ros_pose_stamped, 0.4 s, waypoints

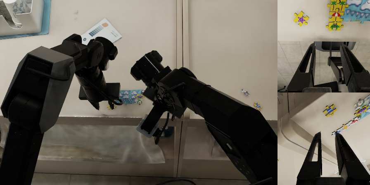R 390 21 50, 33 11 -94, 45 85 26, 18. L 376 182 40, -9 -2 -100, 3 -100 1, 33. Camera 18 -7 862, 44 11 -89, 7 -99 -8
right_pose: {position: {x: 0.3897, y: 0.0206, z: 0.0501}, orientation: {x: 0.254, y: 0.951, z: 0.097, w: 0.145}}
right_gripper: {position: 0.0178}
left_pose: {position: {x: 0.3760, y: 0.1820, z: 0.0401}, orientation: {x: 0.999, y: 0.016, z: -0.048, w: 0.007}}
left_gripper: {position: 0.0333}

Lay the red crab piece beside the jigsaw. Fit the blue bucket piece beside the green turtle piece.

right_pose: {position: {x: 0.4012, y: -0.0100, z: 0.0510}, orientation: {x: 0.592, y: 0.790, z: 0.117, w: 0.110}}
right_gripper: {position: 0.0174}
left_pose: {position: {x: 0.3760, y: 0.1818, z: 0.0401}, orientation: {x: 0.999, y: 0.015, z: -0.047, w: 0.007}}
left_gripper: {position: 0.0338}
